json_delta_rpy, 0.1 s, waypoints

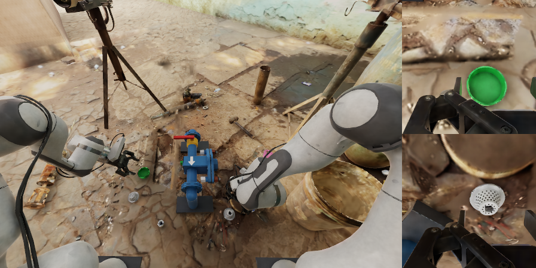R 281 -178 71, -24 25 -94, -71 -70 0, 76. L 494 377 92, 0 -68 -74, -100 -3 3, 87. Camera 60 -12 919, 64 1 -76, 1 -100 -1

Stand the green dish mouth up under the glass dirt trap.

{"right": {"position": {"x": 0.3, "y": 0.4, "z": -0.2}, "rotation": {"roll": 0.1, "pitch": -0.2, "yaw": 0.3}, "grip": 0.86}, "left": {"position": {"x": 9.0, "y": 20.2, "z": -20.5}, "rotation": {"roll": -4.5, "pitch": -2.1, "yaw": -1.5}, "grip": 1.00}}
